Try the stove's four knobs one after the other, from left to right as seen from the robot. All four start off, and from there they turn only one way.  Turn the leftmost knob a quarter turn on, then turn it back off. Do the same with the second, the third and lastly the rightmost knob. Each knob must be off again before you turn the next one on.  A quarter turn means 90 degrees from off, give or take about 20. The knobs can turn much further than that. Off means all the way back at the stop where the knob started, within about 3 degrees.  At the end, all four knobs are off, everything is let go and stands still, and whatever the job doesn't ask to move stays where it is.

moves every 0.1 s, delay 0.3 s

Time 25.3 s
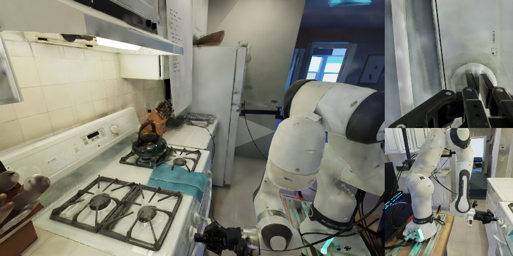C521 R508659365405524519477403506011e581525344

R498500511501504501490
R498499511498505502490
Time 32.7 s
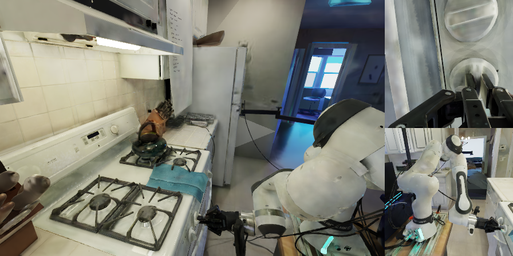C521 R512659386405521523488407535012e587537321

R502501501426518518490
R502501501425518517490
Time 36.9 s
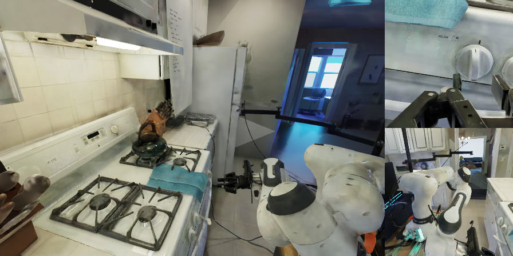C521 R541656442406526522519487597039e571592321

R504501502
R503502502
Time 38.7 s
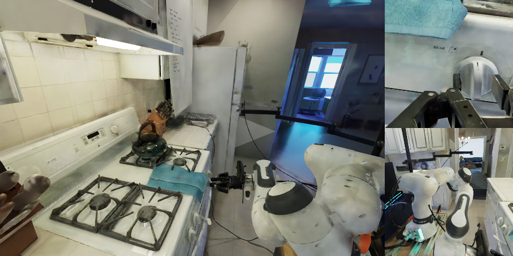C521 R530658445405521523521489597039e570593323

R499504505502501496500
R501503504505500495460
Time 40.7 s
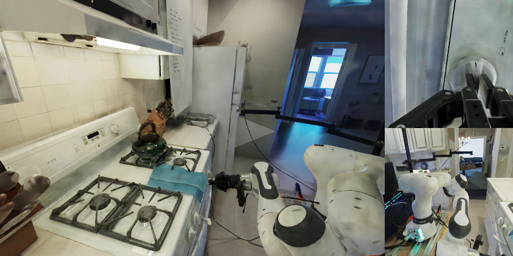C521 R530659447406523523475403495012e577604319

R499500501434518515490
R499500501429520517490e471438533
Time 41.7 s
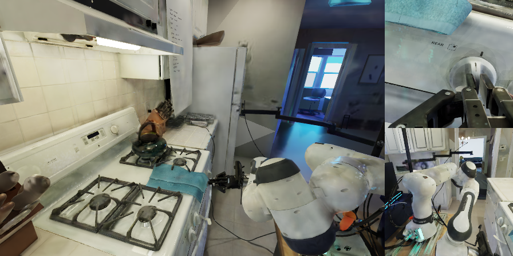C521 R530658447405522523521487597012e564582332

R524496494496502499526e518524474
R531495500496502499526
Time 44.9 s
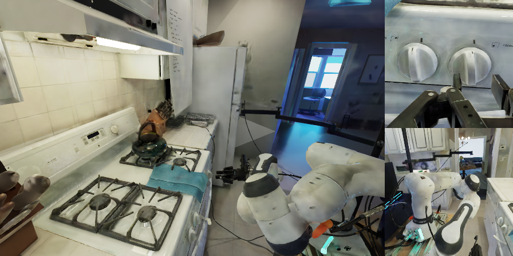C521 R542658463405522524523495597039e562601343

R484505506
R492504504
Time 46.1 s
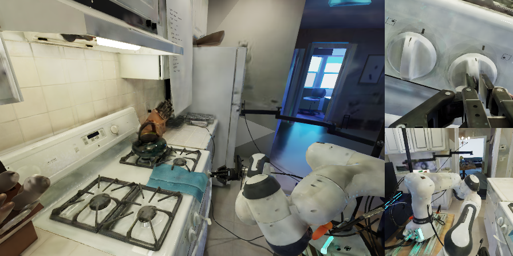C521 R535660466406523524512456589012e563604342

R498500496569483483490
R498501495563485485490
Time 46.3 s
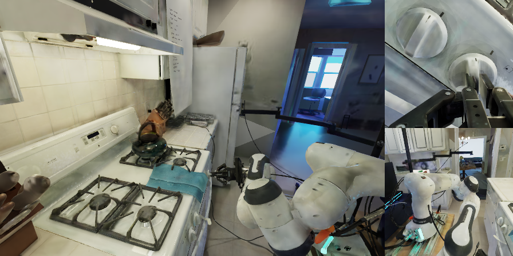C521 R535660466406523524496421561012e564605341

R498501495545489489490e499496499
R498502495529493493490e497492500
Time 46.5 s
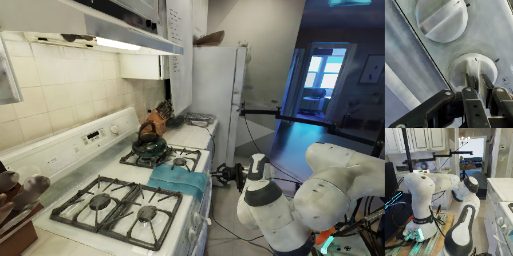C521 R535659466406523524487409538012e564606341

R499502495515496497490
R499503495506498499490
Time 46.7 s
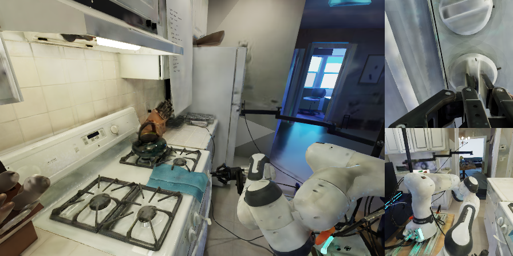C521 R535659466406523524478403508012e564606341

R499503495500500501490
R499503495497500501490e490479508
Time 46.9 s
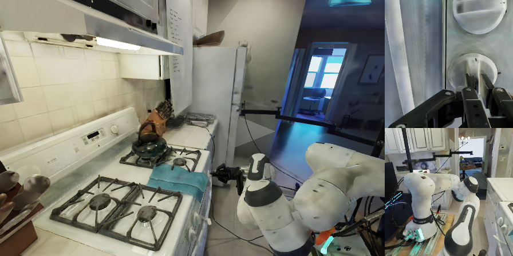C521 R535659466406523524477403502012e564606341

R499503495478505506490e485468515
R499503495459509511490
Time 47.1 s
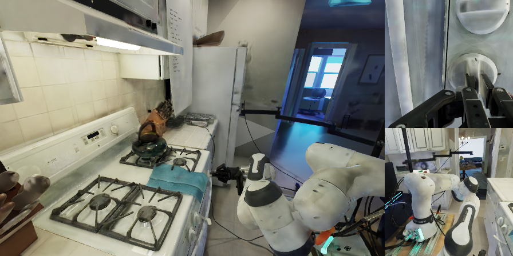C521 R535659466406523524476403501012e564606341

R499502495442514516490
R498502495433516518490e488471513
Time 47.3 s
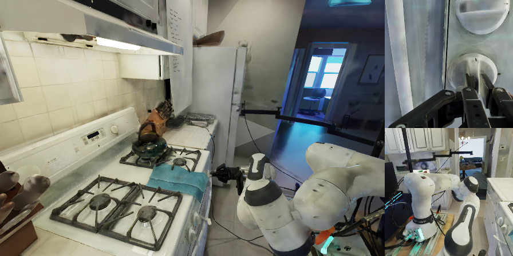C521 R535659466406523524479403512012e562603343

R498502495428518520490e494481506
R498501495426518520490
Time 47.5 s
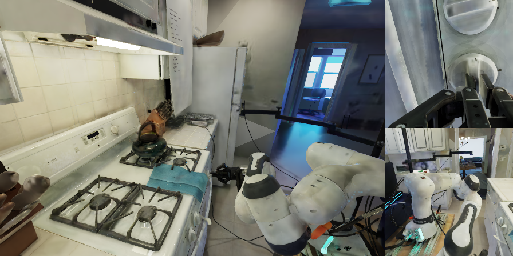C521 R535659466406524524485407532012e561600345

R498500495423519521490
R498500496422519522490e498491501
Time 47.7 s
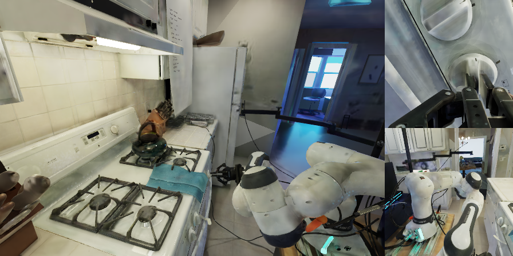C521 R535659466406524524496422563012e559598346

R498500496440515517490e499494499
R498499497458511513490
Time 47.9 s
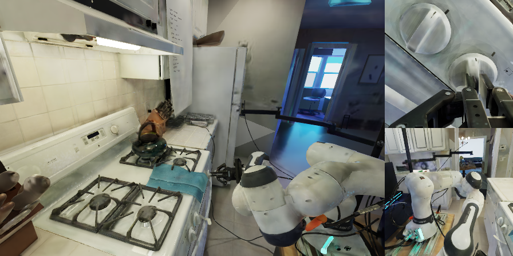C521 R535660466406524523512459590012e559597346

R502498497476507508490
R505498496489504505490e503504493
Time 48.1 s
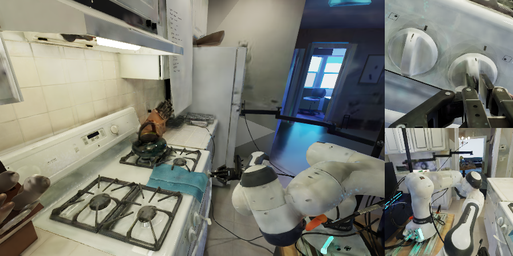C521 R535660465406524523519483597012e559597346

R516495494494503504531e504507492
R526493491496502503531
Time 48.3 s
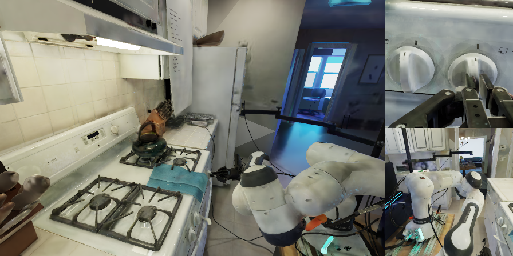C521 R535660465406524523523498597012e559597346

R534491489496502503540
R535489486498500502540
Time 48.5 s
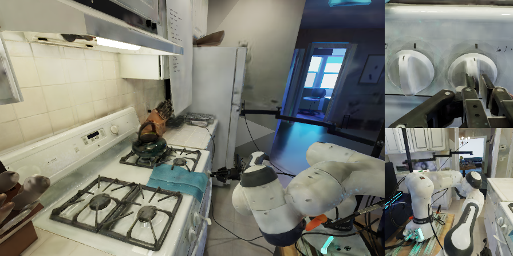C521 R535660465406523523524501597017e559597346

R529489486499500502534
R522490488500499502525
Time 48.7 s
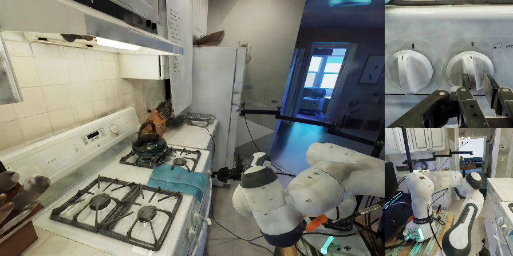C521 R540659465406523524526503597035e560598346

R517491489500499502538e504507495
R515492490500499502529
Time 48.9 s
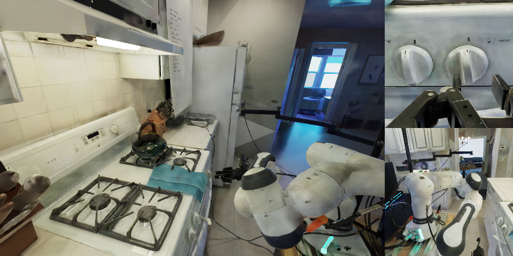C521 R544659464406524524526503597049e560599346

R514492490500499502520
R513493490500499502510
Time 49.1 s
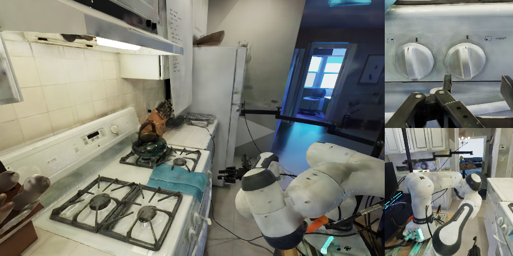C521 R546658463406524525526503597072e560600346

R512492490
R511492491
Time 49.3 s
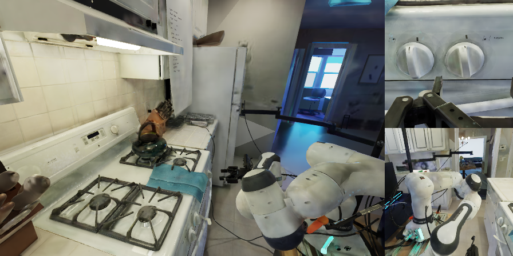C521 R548658463406524525526503597086e560600346

R511492491
R509493492
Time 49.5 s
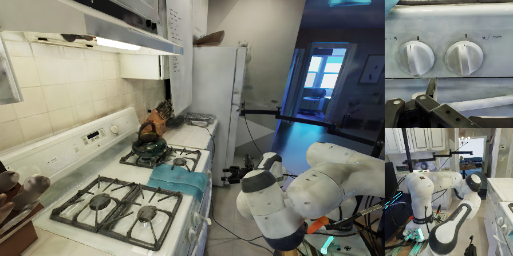C521 R549658463406524525526503597087e560601346

R507494492
R505494493
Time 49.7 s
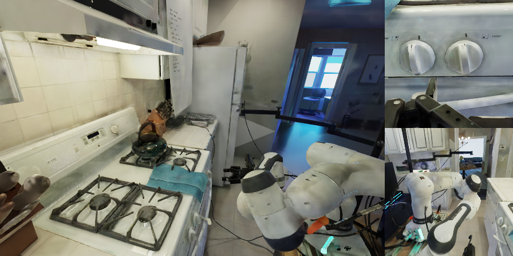C521 R550657462406524525526503597087e560601346

R504494493
R504494494
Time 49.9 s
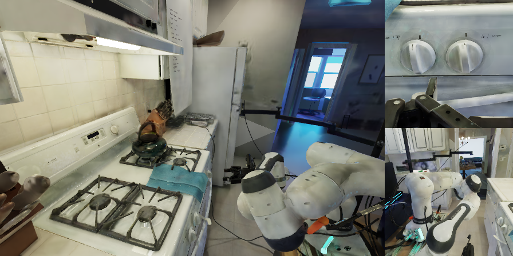C521 R551657462406524525526503597087e560601346

R504494494
R504495495
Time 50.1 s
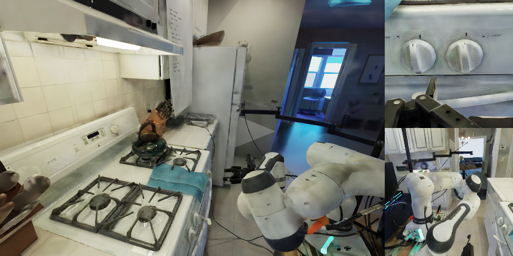C521 R551657462406524524526503597087e560601346

R503497496
R502498498
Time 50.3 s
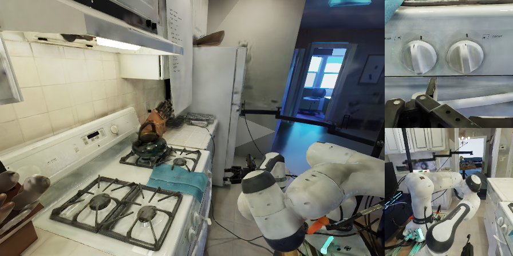C521 R551656461406523524525503597087e561601346

hold
hold
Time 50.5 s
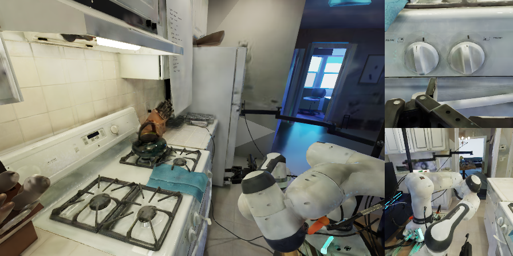C521 R552656460405522524525503597087e561601346

hold
hold
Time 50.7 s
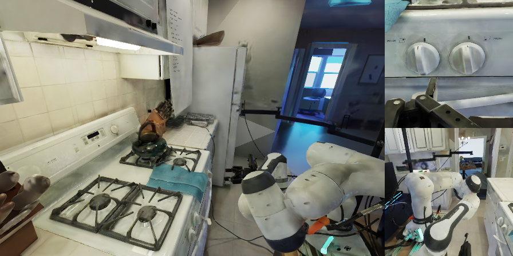C521 R552655460405522524525503597087e561601346

hold
hold
